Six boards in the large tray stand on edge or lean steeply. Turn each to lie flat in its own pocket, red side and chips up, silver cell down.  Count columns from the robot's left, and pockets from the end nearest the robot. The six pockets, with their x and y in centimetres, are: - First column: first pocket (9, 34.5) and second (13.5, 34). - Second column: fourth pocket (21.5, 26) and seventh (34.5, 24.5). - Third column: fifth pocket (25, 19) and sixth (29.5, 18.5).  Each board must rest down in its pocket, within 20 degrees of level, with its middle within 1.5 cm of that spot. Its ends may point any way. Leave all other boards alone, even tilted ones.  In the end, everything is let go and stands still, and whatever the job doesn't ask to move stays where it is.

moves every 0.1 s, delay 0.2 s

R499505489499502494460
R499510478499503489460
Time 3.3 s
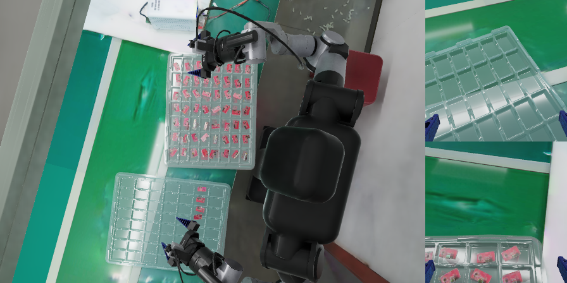C587 R475783346418557500500500600104e593756343 L459782187429556542550499587103e568758139

R495510468499501490460
R496513467499501491475
R496513466499501492488
R496513466499502492500
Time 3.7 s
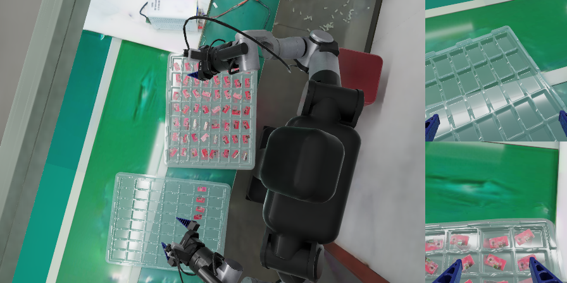C587 R475788337427568502504501600053e584758343 L459782187429556542550499587103e568758139

R496513465499502491500
R496513465499501491500
R496513467499501492500
R497514467499502492500
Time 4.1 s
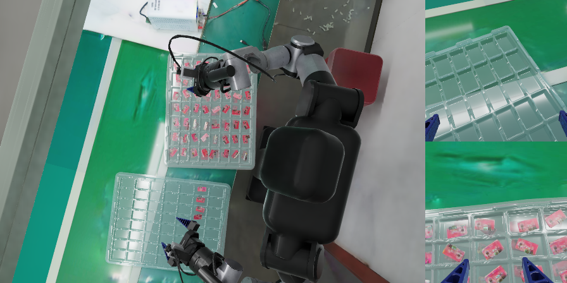C587 R474794324437578504508502600046e572761340 L459782187429556542550499587103e568758139

R497514468499502491500
R497514468499501491500e468497490
R496514468499502491500e468494491
R497515469500502491500
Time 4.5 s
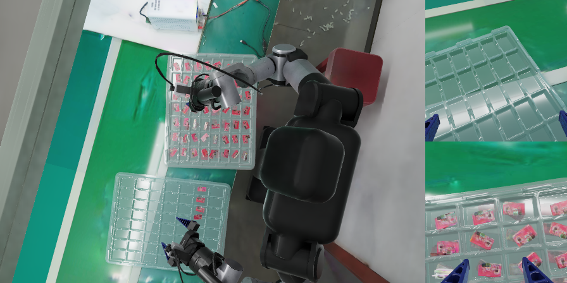C587 R473800310448585504512503599046e559764333 L459782187429556542550499587103e568758139

R497515468499502491500
R497515468499502491500
R497514469499502492500e472491486
R498515469499502491500e472488488
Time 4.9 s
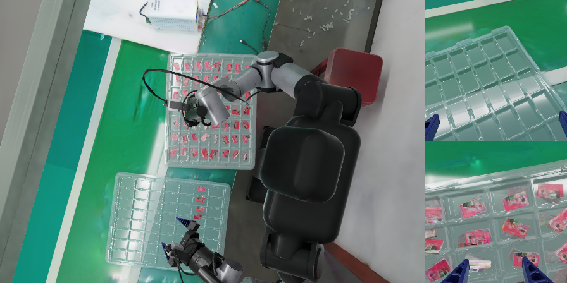C587 R472807297460591504516503599046e547762327 L459782187429556542550499587103e568758139

R497515472501502491500
R498514471500502492500
R498508483500501495500
R498506488500501494500e483486497
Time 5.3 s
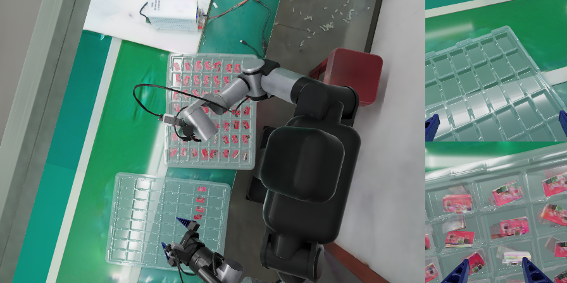C587 R471813284472596504520502598046e536759319 L459782187429556542550499587103e568758139

R499507485499502493500e480482497
R497506488500501495500
R499506489500501496500
R499505490500501496500
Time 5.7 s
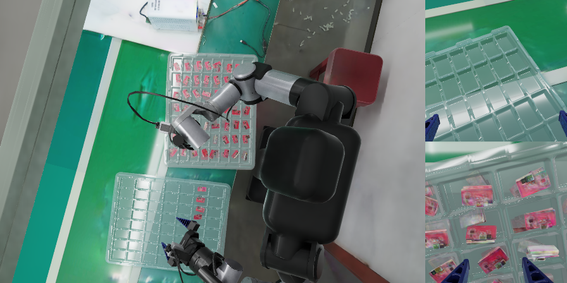C587 R471816277480598503522501598046e529755315 L459782187429556542550499587103e568758139

R499505495e490487502
R499506499e492487509
R499506504
R500506500
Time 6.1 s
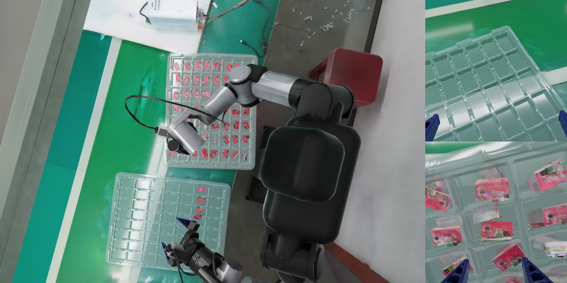C587 R471818273485599503523501597046e526753313 L459782187429556542550499587103e568758139

R500506500
R500506500e497494504
R501504500e497494505
R499500503
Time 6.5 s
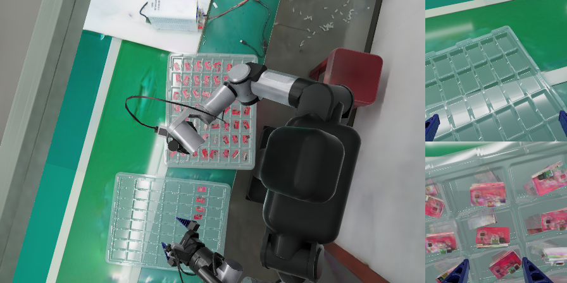C587 R471821274485599503523501597046e526751314 L459782187429556542550499587103e568758139

hold
hold
R500508499
R501515497
R503517498500499500500
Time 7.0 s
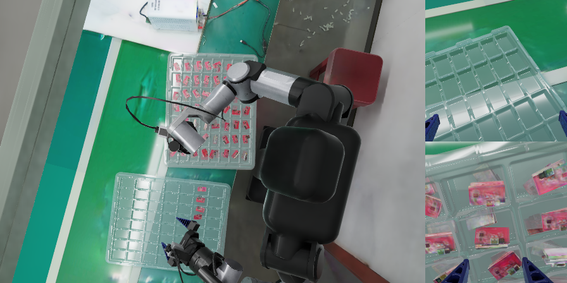C587 R471822274485599503523500597046e525750315 L459782187429556542550499587103e568758139

R502512499
R501510500
R501509499e498498499
R502506500e497496501
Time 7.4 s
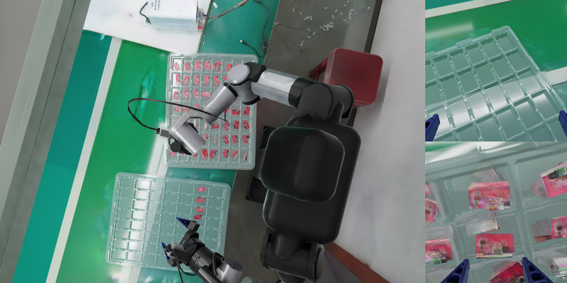C587 R471827273484599503522501598046e526752314 L459782187429556542550499587103e568758139

R500503502
R499503501
R500502500500500499482
R500501500500499499482
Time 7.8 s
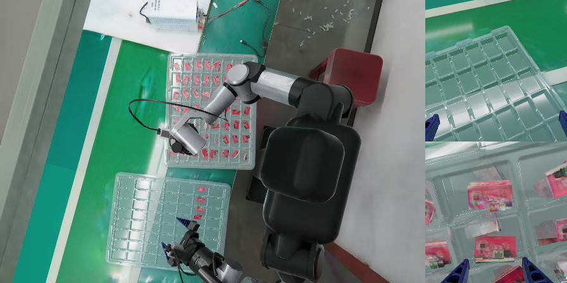C587 R471829273484599503522501598046e526751314 L459782187429556542550499587103e568758139

R500500499500499500491
R500500499500500500494
R500500499500500500494
R500500500500500500494
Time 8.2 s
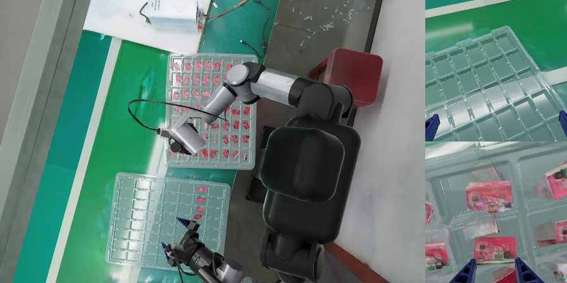C587 R471830273485599503521500598035e526752314 L459782187429556542550499587103e568758139

R499499500501498508504
R498498499503497516500
R502501496503495517500
R502502495502494517500
R502503498502494517500
R503503497502495516500
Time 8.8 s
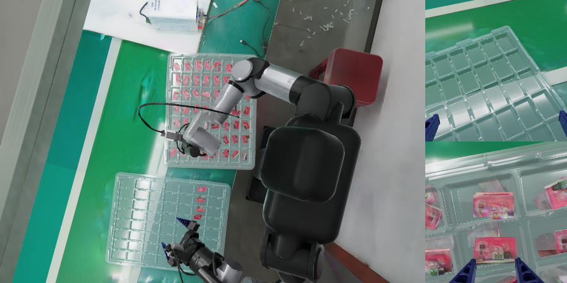C587 R469829273463593506517501598035e531755319 L459782187429556542550499587103e568758139

R503504497502495516500
R503506497503495517500
R505506498502497509500
R505504498
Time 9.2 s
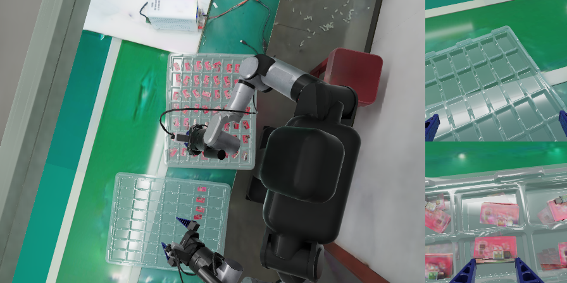C587 R468829273439579506510500599035e538759324 L459782187429556542550499587103e568758139

hold
hold
R500500500500500500514
R500500500500500500511
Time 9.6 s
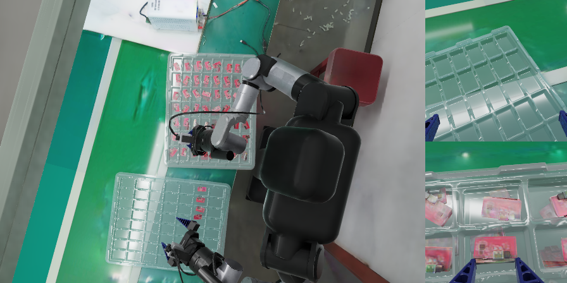C587 R470831272436576506508500600035e541761325 L459782187429556542550499587103e568758139

R500500500500500500506
hold
hold
hold
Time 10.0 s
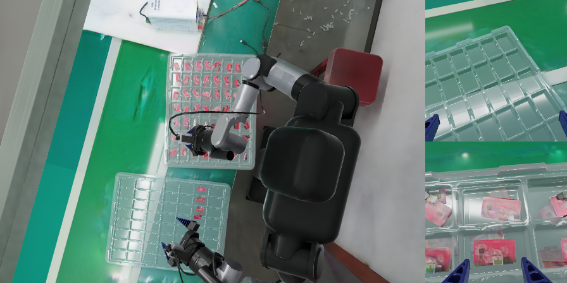C587 R470831273436576506508500600045e541760325 L459782187429556542550499587103e568758139

R501491502500501501500
R502483504500502501500
R507481514500503502500
R513482523500503502500
R511491517
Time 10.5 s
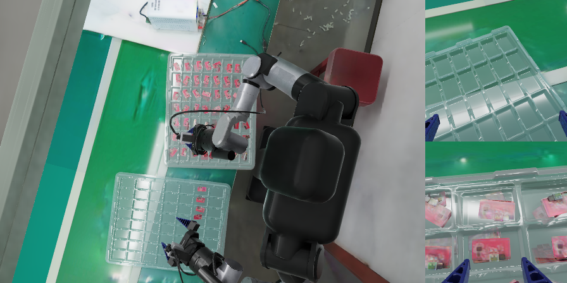C587 R471826274435576507510500599045e542760326 L459782187429556542550499587103e568758139

R509496515500502501500
R511499520500503502500
R511501519
R510500513500501500500
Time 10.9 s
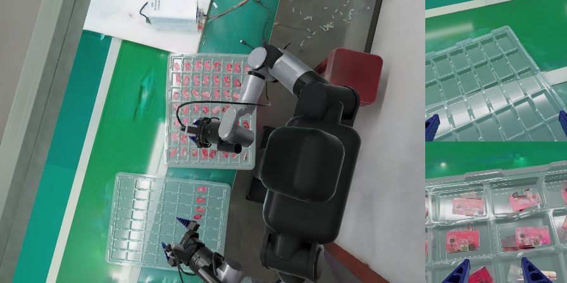C587 R475823282434574509514500599045e546758333 L459782187429556542550499587103e568758139

R508497512500502501500
R507497511e512501506
R506498508
R502502504
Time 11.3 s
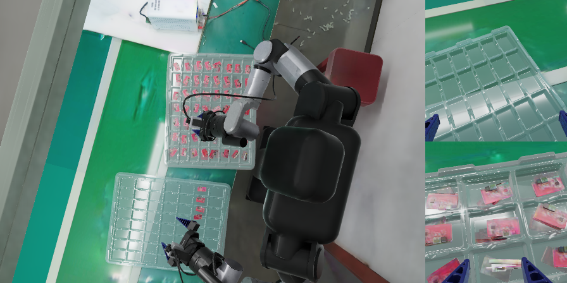C587 R479822288433573511516500599045e551757337 L459782187429556542550499587103e568758139

R500505501
R500507501
R501508501
R501507501
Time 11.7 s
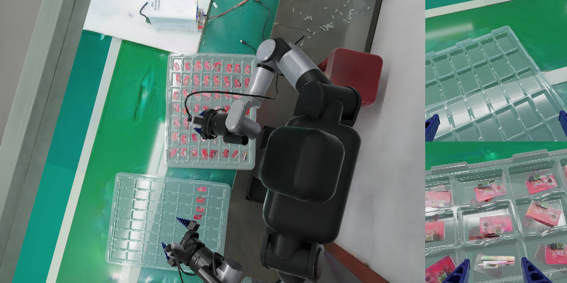C587 R479823290433573511516500599045e553757338 L459782187429556542550499587103e568758139

R501506500
R500504500
R500502500
hold
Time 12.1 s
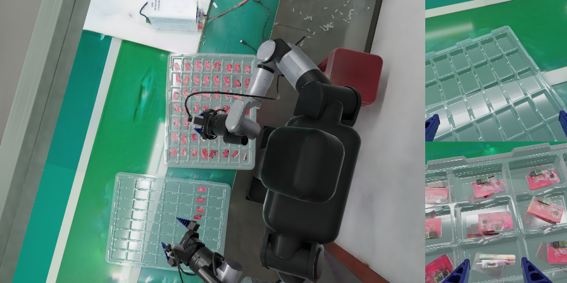C587 R480825290433573511516500599045e554758338 L459782187429556542550499587103e568758139

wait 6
R500504500
R500509500500499500500
R501509500
R501507501
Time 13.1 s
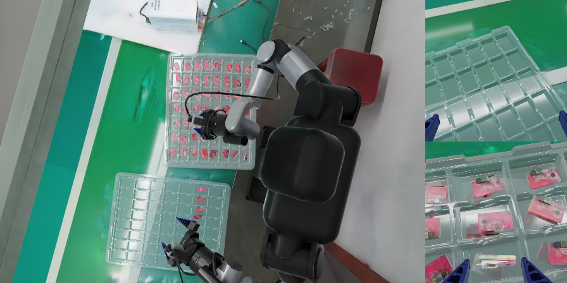C587 R479827290433573511516500599045e554758338 L459782187429556542550499587103e568758139

R500503500500500500483
R501501500500500500483
R500500499500500500491
R501501499500500500494
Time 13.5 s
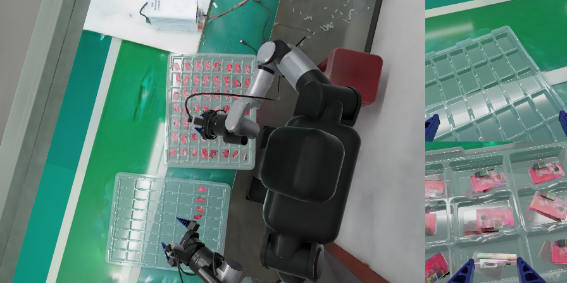C587 R479829290433573511516500599036e554759337 L459782187429556542550499587103e568758139

R501500500500500500494
R501500501500500500494
R500500500499499493504
R499499499498499485500
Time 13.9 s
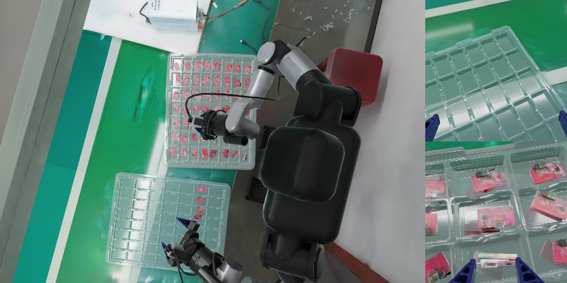C587 R480829290433573511516500599035e554758337 L459782187429556542550499587103e568758139

R498498500498499483500
R498497500498499484500
R497497500498499484500
R496497500498499484500
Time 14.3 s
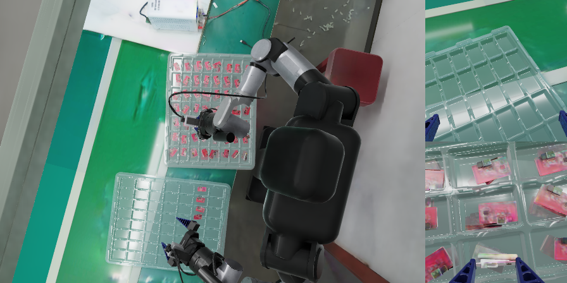C587 R480829289449586508514499599035e547754337 L459782187429556542550499587103e568758139

R495497501498500484500
R495497501498500485500
R494498501498499485500e481495485
R496499501498499484500
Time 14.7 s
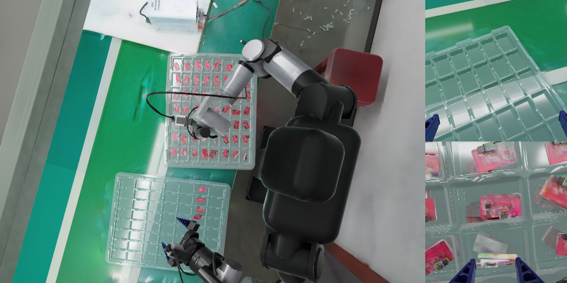C587 R480828289472596504511499599035e537750334 L459782187429556542550499587103e568758139

R496499501498500484500
R495499501498500484500
R496501501498500484500
R496502502498500484500
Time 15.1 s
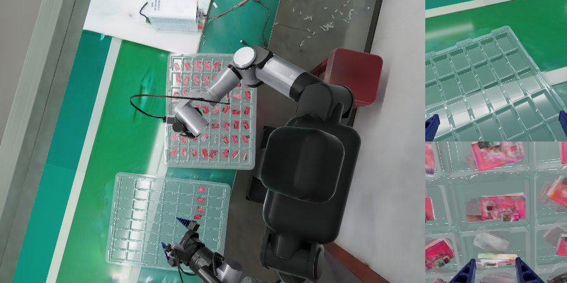C587 R480829288497600501508500600035e529747326 L459782187429556542550499587103e568758139

R497500502499501491500
R497498501500502498500
R500499500
hold
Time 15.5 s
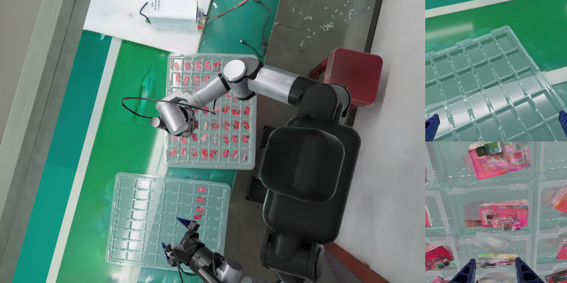C587 R479829289514599499508500600035e521744316 L459782187429556542550499587103e568758139

hold
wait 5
R500500500500500500514
R500500500500500500511
R500500500500500500506
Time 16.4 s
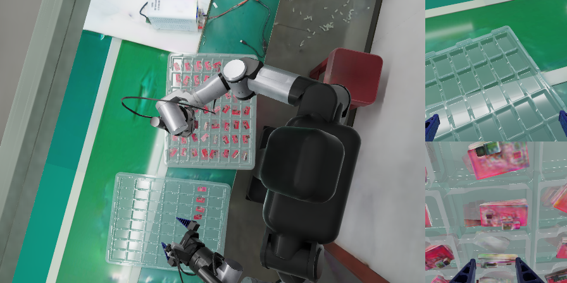C587 R479829289514599498508500600037e521744316 L459782187429556542550499587103e568758139

hold
hold
hold
R500492500502502507500
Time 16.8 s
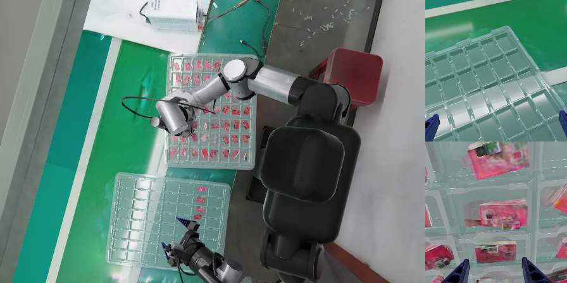C587 R479829289514599498508500600046e522744317 L459782187429556542550499587103e568758139

R501483499503505514500
R508485497503503516500
R512489495502502516500
R515496495502503516500
R515499496503503516500
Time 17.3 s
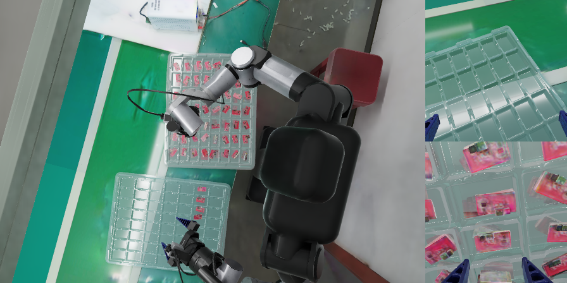C587 R480823289494600503516498599046e528745327 L459782187429556542550499587103e568758139

R517501495503503515500e518506514
R516501495503503515500e517506511
R516502496503503515500
R517502496503503514500
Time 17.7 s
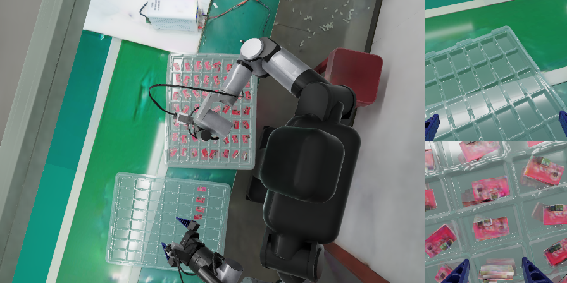C587 R485822288471595509524498597046e537748335 L459782187429556542550499587103e568758139

R516500496503503514500
R513499496503503514500
R510500496502502508500
R506505496
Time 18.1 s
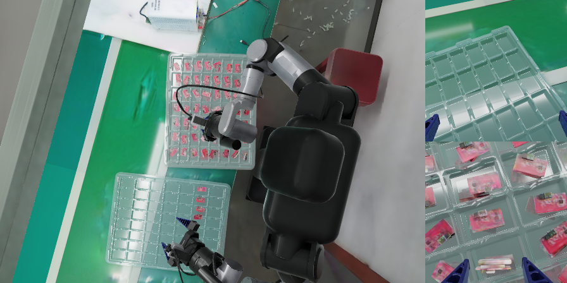C587 R489822288450585516531500595046e544753337 L459782187429556542550499587103e568758139

R501506499
R501508500
R501508500
R500508500e498498501
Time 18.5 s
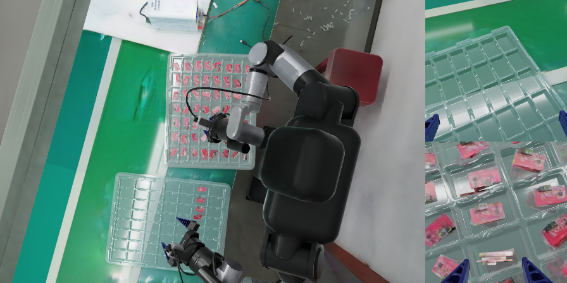C587 R491823287447583518532500595046e546755336 L459782187429556542550499587103e568758139

R501506500e497497501
R500502500
hold
hold
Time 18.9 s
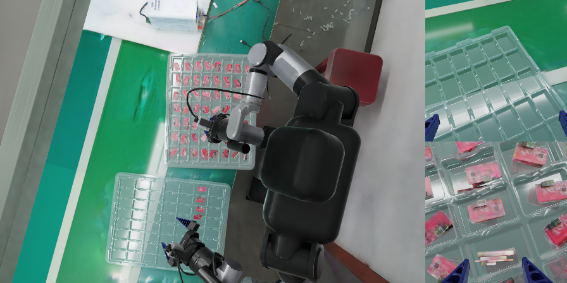C587 R492825287447583518532500595046e546755335 L459782187429556542550499587103e568758139

hold
R499505499
R499510498
R500509499
R502507500
R501504500499500500483
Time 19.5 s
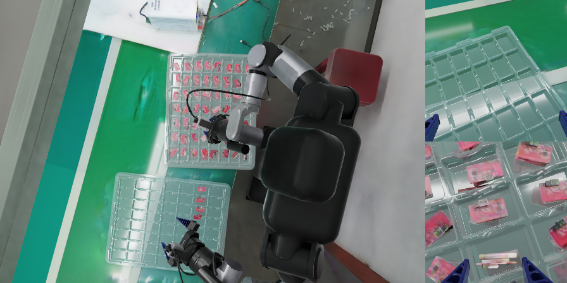C587 R491828287446583518532500595046e546756335 L459782187429556542550499587103e568758139

R501502500499500499483
R501501501500500500491
R500500500501500500494
R501500500500500500494
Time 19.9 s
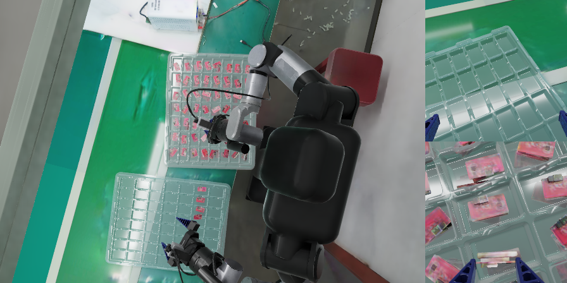C587 R491829286447583517532501595035e546756335 L459782187429556542550499587103e568758139

R500501500500500500494
R500499501499498492504
R499498502497496485500
R496497503496496484500
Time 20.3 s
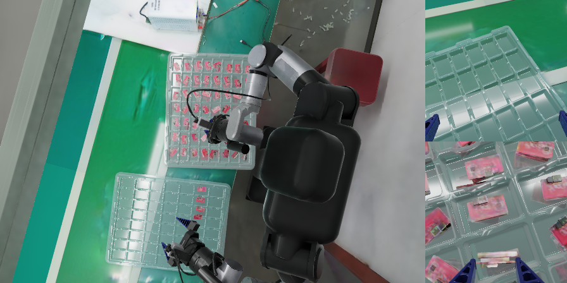C587 R492829286449584517531500595035e545755335 L459782187429556542550499587103e568758139

R495497504497497485500
R494497504497497485500
R494498503497497485500
R494498503497497485500
